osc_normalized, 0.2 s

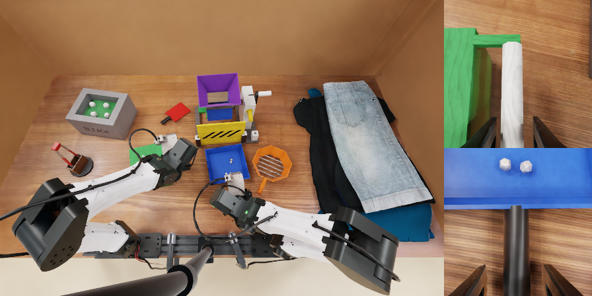R 169 -92 22, 56 11 -82, 18 -98 -1, 39. L 290 121 74, 61 16 -78, 25 -97 0, 26. Camera -48 -50 805, 46 0 -89, 0 -100 0

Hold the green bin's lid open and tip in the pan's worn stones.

[0.007, 0.003, 0.004, 0.001, -0.004, 0.000, 0.25, 0.000, 0.000, 0.000, 0.000, 0.000, 0.000, 0.43]
